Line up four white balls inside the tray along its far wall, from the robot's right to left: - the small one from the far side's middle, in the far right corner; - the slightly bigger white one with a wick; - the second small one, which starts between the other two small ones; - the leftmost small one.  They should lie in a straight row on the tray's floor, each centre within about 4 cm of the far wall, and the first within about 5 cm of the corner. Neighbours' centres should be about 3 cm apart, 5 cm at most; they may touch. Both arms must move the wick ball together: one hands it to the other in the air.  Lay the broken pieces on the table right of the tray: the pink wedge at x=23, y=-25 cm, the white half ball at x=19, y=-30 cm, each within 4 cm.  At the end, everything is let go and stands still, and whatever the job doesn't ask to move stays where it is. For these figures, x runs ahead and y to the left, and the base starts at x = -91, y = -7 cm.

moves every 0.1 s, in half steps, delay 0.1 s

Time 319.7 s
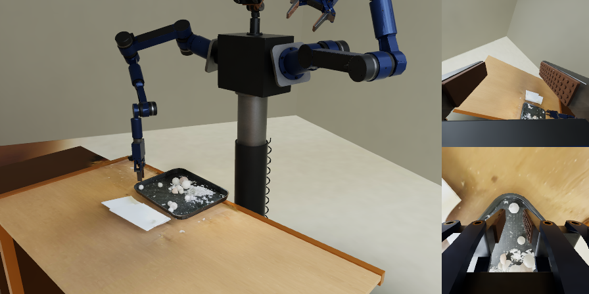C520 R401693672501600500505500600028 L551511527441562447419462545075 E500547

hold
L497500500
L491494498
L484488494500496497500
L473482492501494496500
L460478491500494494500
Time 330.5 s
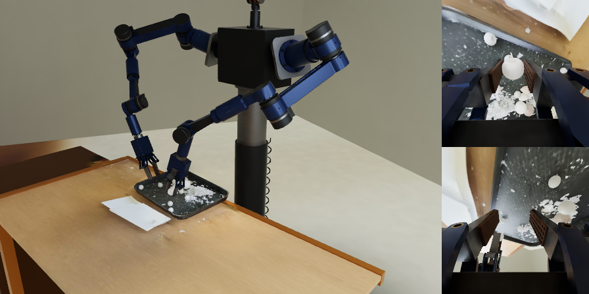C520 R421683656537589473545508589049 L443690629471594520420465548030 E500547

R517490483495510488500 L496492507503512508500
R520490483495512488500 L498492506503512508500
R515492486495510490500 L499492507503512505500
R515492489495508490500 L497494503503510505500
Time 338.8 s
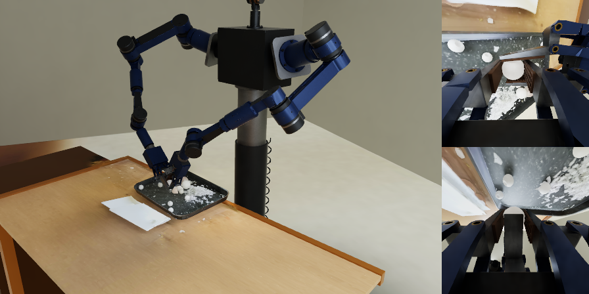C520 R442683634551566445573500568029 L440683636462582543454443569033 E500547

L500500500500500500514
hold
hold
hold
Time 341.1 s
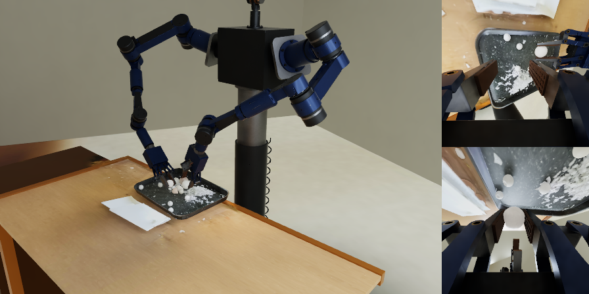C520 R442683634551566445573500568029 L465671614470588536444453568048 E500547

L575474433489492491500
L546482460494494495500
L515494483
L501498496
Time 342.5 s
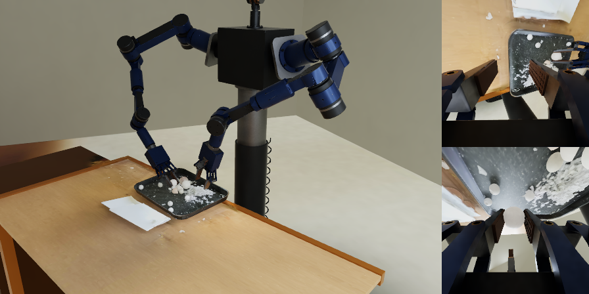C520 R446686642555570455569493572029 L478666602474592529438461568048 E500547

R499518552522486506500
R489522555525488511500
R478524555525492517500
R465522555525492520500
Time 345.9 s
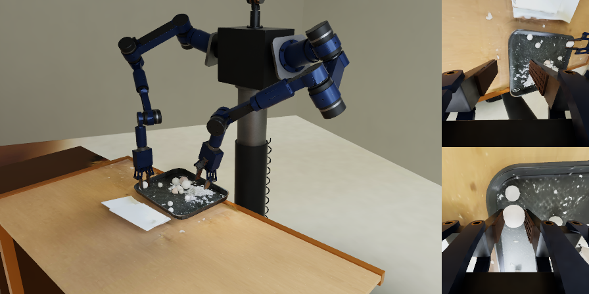C520 R407701666501600500575500566029 L478666602474592529438461568048 E500547

R500504500
R500504500
R500504500
R500504500
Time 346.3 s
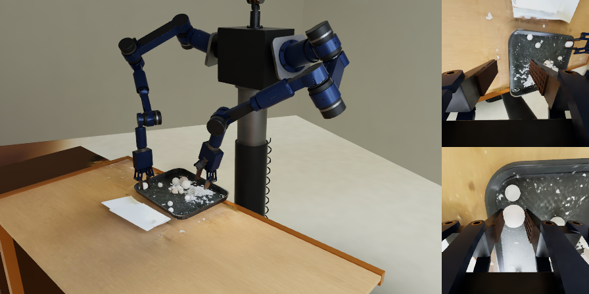C520 R407702666501600500575500566029 L478666602474592529438461568048 E500547

R500504500
R500504500
R500504500
R500504500
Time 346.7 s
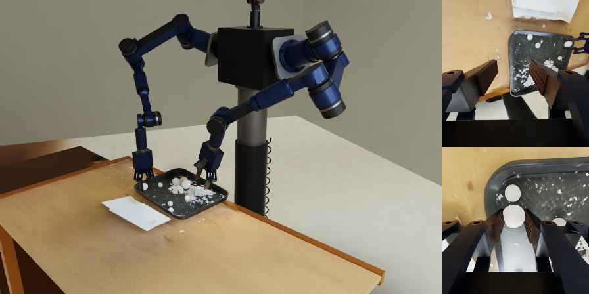C520 R407703666501600500575500566029 L478666602474592529438461568048 E500547

R500504500
R500504500
hold
hold
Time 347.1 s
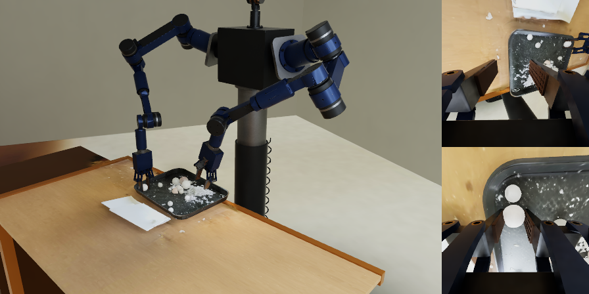C520 R406704666501600500575500566029 L478666602474592529438461568048 E500547

hold
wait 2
R500500500500500500514
R501500498500500500510
R501498498500500500506
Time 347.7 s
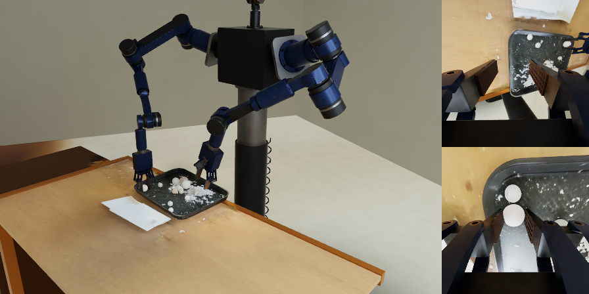C520 R406704666501600500575500566035 L478666602474592529438461568048 E500547

R502498501
hold
hold
hold
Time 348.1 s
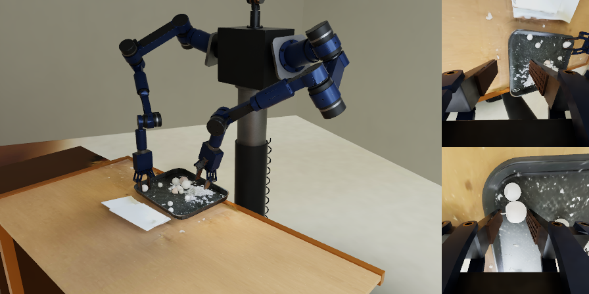C520 R407704666501600500575500566039 L478666602474592529438461568048 E500547

hold
R500488500
R500476500
R500472500
R498472499
R498472499
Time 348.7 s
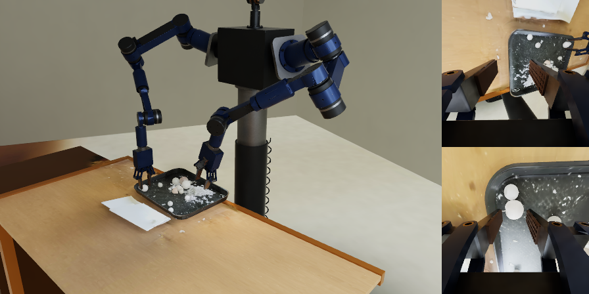C520 R407700666501600500575499566039 L478666602474592529438461568048 E500547

R498472499
R500472500
R498474499
R501484498
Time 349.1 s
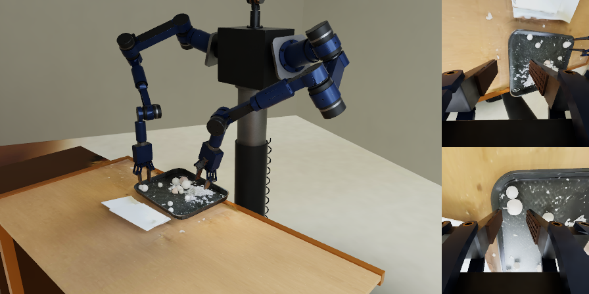C520 R407694666501600500575499566039 L478666602474592529438461568048 E500547

R500496500
hold
hold
R513500482498500499500
R546506439494500495500
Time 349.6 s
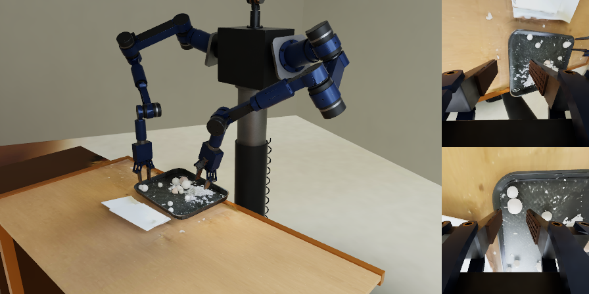C520 R407693666501600500575499566039 L478666602474592529438461568048 E500547

R588510394491500492500
R616508371489500491500
R633502369488498489500
R629496392488496489500
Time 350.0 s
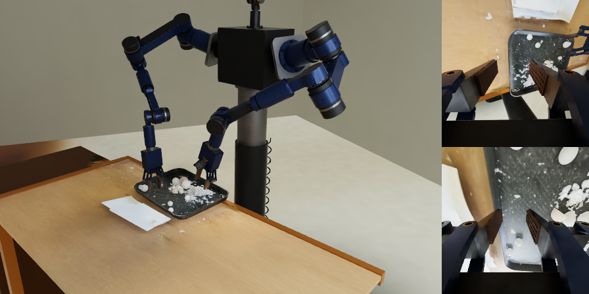C520 R426695644507600493575500566039 L478666602474592529438461568048 E500547

R582494437492498493500
R534498477
R508500494
hold
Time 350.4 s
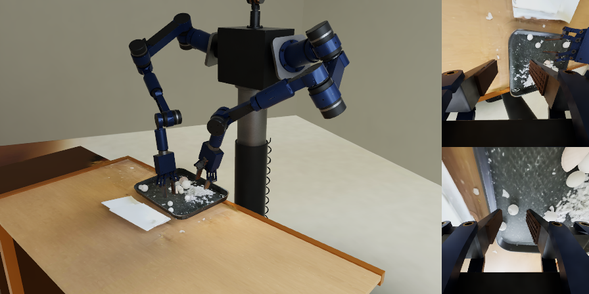C520 R440695632511599489574499567039 L478666602474592529438461568048 E500547

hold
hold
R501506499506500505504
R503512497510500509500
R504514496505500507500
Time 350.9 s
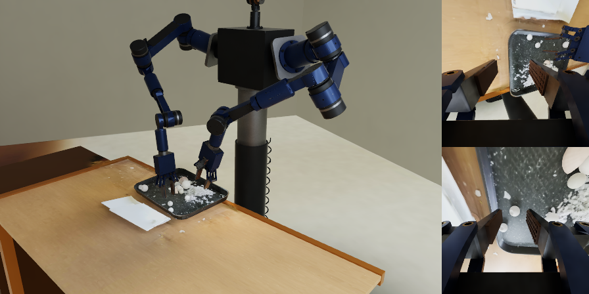C520 R440695632508599491575500567040 L478666602474592529438461568048 E500547

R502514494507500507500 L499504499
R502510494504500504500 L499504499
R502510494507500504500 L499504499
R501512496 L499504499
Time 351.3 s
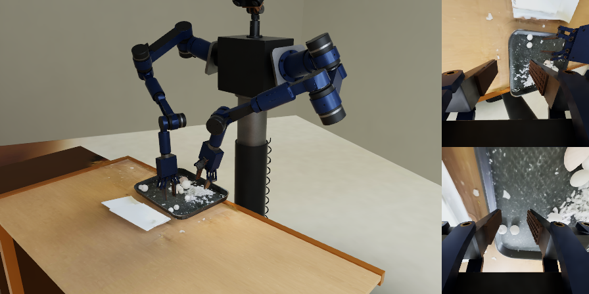C520 R441697631504600495575500567041 L478666602474592529438461568048 E500547

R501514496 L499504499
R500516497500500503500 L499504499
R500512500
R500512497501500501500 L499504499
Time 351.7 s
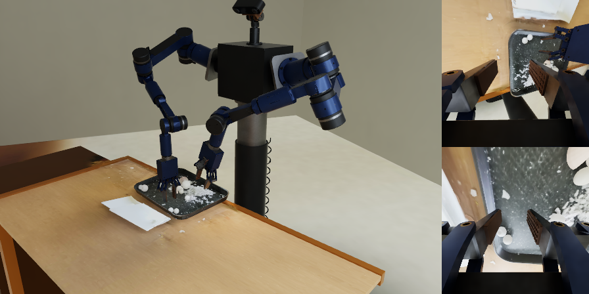C520 R441699631503600497575500566041 L478666602474592529438461568048 E500547

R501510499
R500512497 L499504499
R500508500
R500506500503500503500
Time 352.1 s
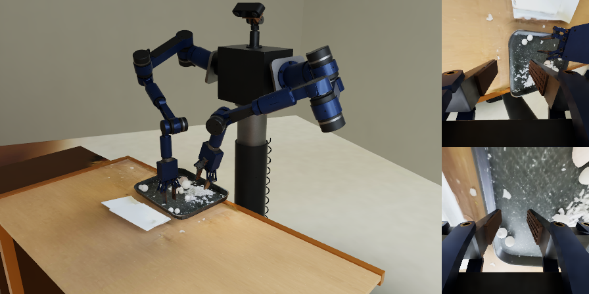C520 R441701630502600497575500566041 L478666602474592529438461568048 E500547

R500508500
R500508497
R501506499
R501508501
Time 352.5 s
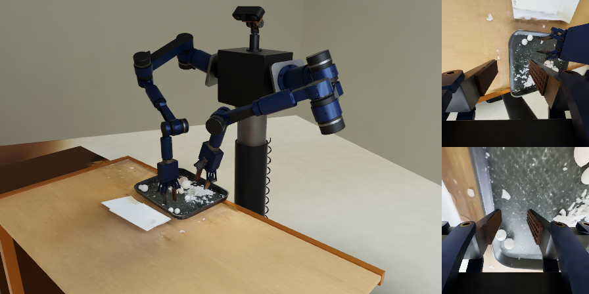C520 R441702630501600498575500567041 L478666602474592529438461568048 E500547

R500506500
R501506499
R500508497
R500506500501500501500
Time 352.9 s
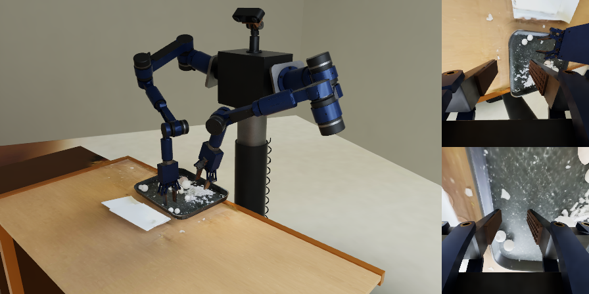C520 R441703630501600498575500566041 L478666602474592529438461568048 E500547

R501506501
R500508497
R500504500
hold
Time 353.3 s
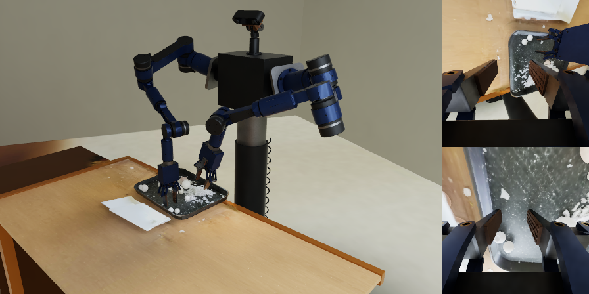C520 R441704630501600499575500567041 L478666602474592529438461568048 E500547

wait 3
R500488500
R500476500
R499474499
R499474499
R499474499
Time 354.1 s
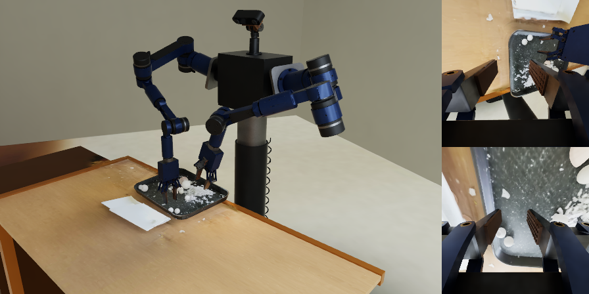C520 R441700630501600499575500567041 L478666602474592529438461568048 E500547

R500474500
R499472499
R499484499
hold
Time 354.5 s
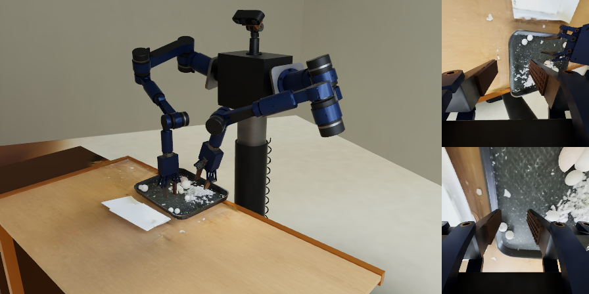C520 R441694630501600499575500567041 L478666602474592529438461568048 E500547

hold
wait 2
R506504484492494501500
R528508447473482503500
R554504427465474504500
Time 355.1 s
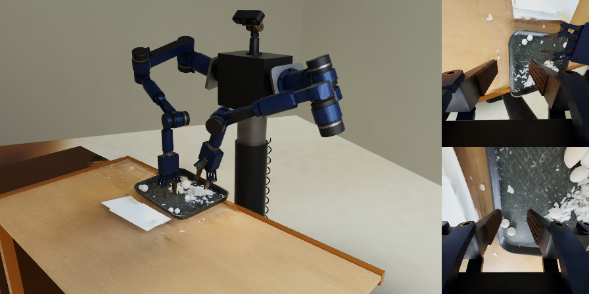C520 R442694626500600492572505569041 L478666602474592529438461568048 E500547

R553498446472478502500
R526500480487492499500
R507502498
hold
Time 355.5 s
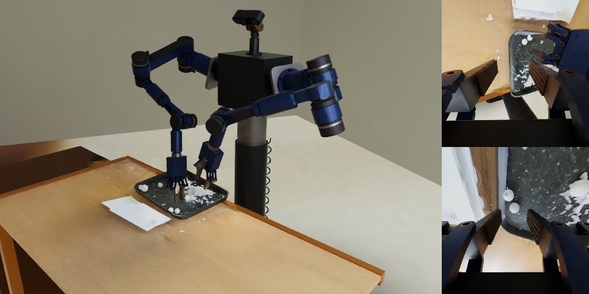C520 R451694617501597476563518576041 L478666602474592529438461568048 E500547

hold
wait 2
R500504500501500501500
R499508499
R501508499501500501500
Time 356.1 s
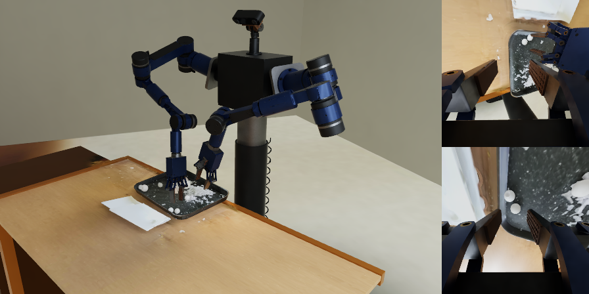C520 R450694617501597477563518575041 L478666602474592529438461568048 E500547

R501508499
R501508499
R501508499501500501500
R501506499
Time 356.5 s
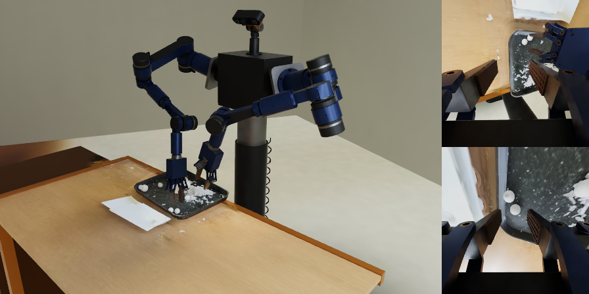C520 R450695616500597478564517575041 L478666602474592529438461568048 E500547

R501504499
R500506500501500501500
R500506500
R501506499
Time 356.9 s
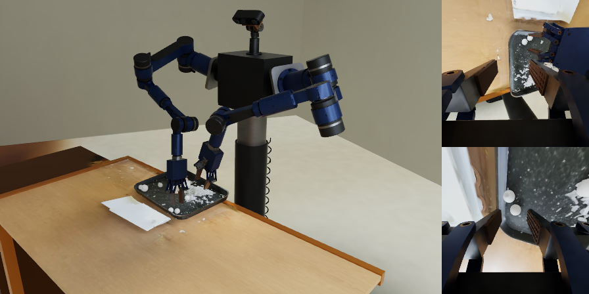C520 R451696616499598478564517575041 L478666602474592529438461568048 E500547

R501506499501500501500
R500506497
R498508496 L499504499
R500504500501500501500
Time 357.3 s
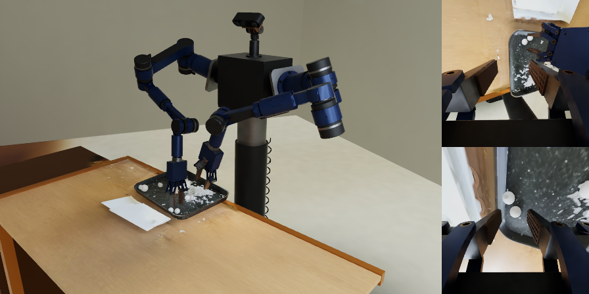C520 R450698616498598479564517575041 L478666602474592529438461568048 E500547

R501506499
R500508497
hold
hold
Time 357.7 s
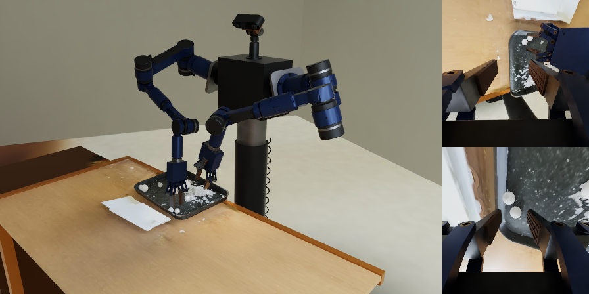C520 R450698616498598479564517575041 L478666602474592529438461568048 E500547

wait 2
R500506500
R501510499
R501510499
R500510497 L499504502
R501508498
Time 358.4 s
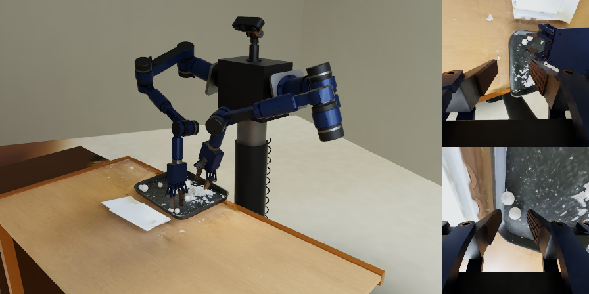C520 R450700616498598480564517575041 L478666602474592529438461568048 E500547

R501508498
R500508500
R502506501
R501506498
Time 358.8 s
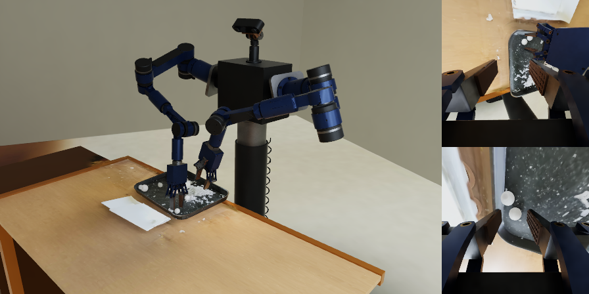C520 R450701615498598479564517575041 L478666602474592529438461568048 E500547

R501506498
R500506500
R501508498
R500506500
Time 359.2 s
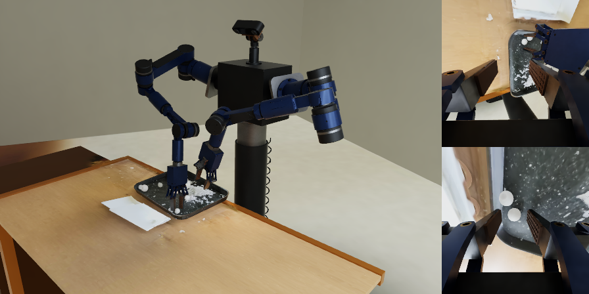C520 R450703615498598480563517575041 L478666602474592529438461568048 E500547

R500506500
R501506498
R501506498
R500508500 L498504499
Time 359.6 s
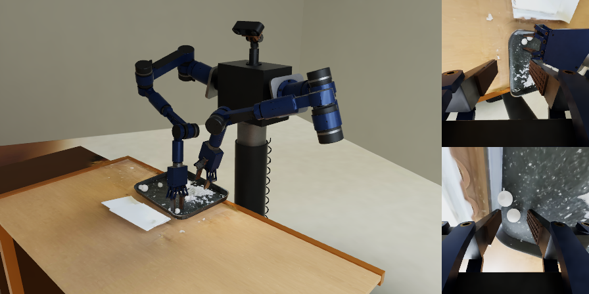C520 R451704615498598480564517575041 L478666602474592529438461568048 E500547

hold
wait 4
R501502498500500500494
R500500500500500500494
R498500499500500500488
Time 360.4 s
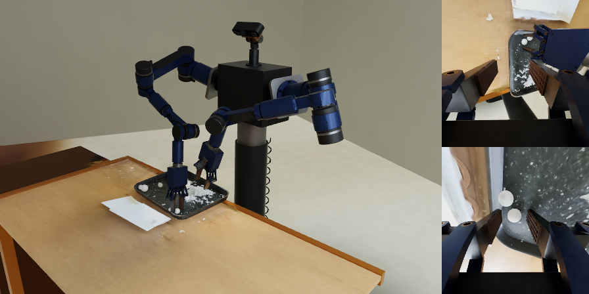C520 R450704615498598479563517575038 L478666602474592529438461568048 E500547

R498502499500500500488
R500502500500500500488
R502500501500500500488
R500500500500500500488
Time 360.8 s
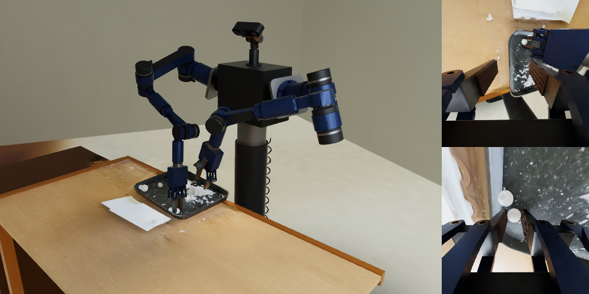C520 R451704615498598479563517575022 L478666602474592529438461568048 E500547

R500500500500500500489
R500502500500500500494
R498502499500500500494
R500488500500500500494
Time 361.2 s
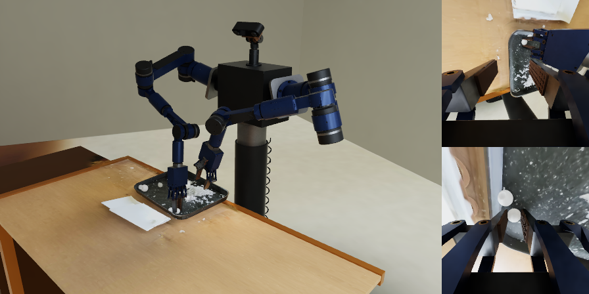C520 R451704615498598479563517575021 L478666602474592529438461568048 E500547

R500476500500500500504
R501474498
R498474499
R498472499
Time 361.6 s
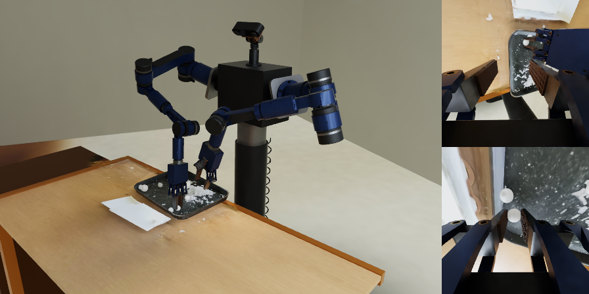C520 R451700615498598480563517576021 L478666602474592529438461568048 E500547

R498472499
R498472499
R498478499
R500492500
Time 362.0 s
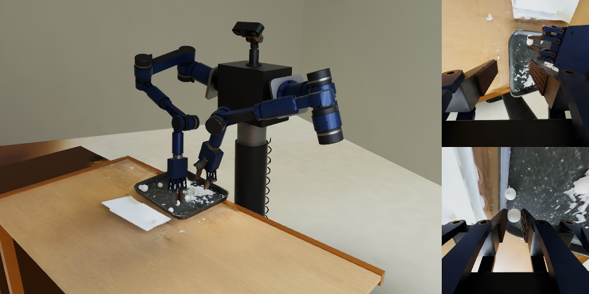C520 R451694615498598480563517576021 L478666602474592529438461568048 E500547

hold
hold
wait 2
R488502508
R457504531506504500500
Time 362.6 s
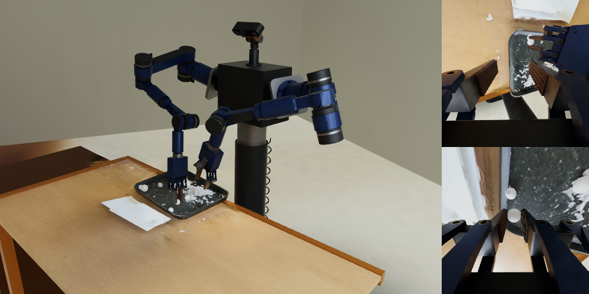C520 R451693616498598479563517576021 L478666602474592529438461568048 E500547

R419504559510508498500
R394504587513512498500
R381504611514514499500
R386502623515514498500
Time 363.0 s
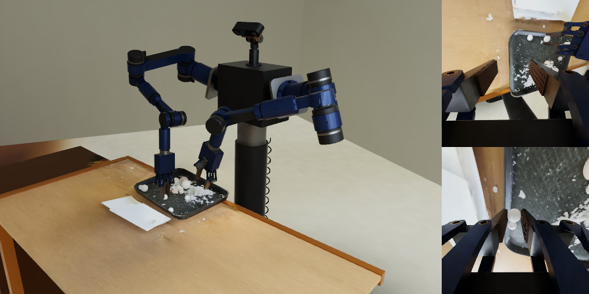C520 R433693630498599487568511572021 L478666602474592529438461568048 E500547

R399498629514514496500
R414494619511512496500
R436494596510510498500
R465496557507506498500
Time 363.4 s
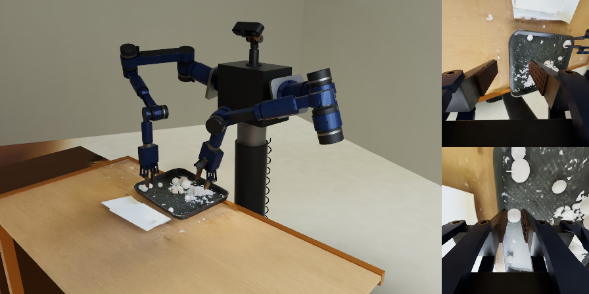C520 R414693656500600497574502567021 L478666602474592529438461568048 E500547

R486500522
R496502505
hold
hold
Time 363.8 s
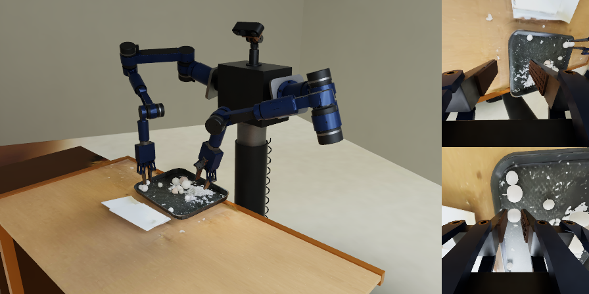C520 R411693662501600499576500565021 L478666602474592529438461568048 E500547

hold
R500508500
R498516499
R498518499
R500518500
R499516502
